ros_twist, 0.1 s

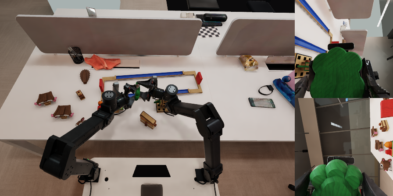R 413 78 215, 24 96 13, -12 16 -98, 70. L 385 83 217, 70 -69 -20, 11 -17 98, 84. Camera -93 41 915, 53 -2 -85, 0 -100 2

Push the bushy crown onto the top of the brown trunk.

right_twist: {linear: {x: 0.000, y: 0.000, z: 0.000}, angular: {x: 0.00, y: 0.00, z: 0.00}}
right_gripper: {position: 0.029}
left_twist: {linear: {x: 0.005, y: 0.000, z: -0.012}, angular: {x: 0.04, y: 0.04, z: -0.01}}
left_gripper: {position: 0.081}
